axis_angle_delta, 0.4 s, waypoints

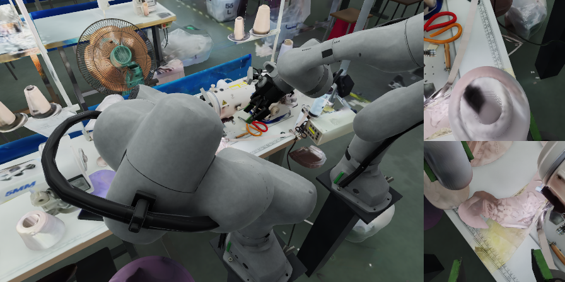R 330 25 231, 31 49 -81, 85 -53 1, 63. L 360 165 192, -9 -71 -70, -99 12 0, 48. Camera -270 553 877, 61 -37 -70, -53 -85 0

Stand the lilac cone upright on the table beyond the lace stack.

right position: 1.4 -3.1 -3.7; rotation: 0.02 -0.03 -1.00 25.7; gripper: 6.5
left position: 10.2 6.2 1.8; rotation: -0.03 0.03 1.00 6.7; gripper: 0.9
